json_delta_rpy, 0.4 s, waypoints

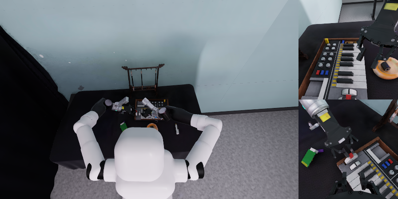R 493 24 140, 45 62 -64, 81 -58 0, 29. L 537 104 86, 11 -82 -57, -99 -8 -8, 11. Camera -148 -30 1257, 57 1 -82, -1 -100 -1

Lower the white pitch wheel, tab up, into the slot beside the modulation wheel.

{"right": {"position": {"x": -0.1, "y": -0.2, "z": -0.2}, "grip": 0.42}, "left": {"position": {"x": -1.2, "y": 0.0, "z": -6.6}, "rotation": {"roll": 0.1, "pitch": 0.1, "yaw": -0.2}, "grip": 0.00}}
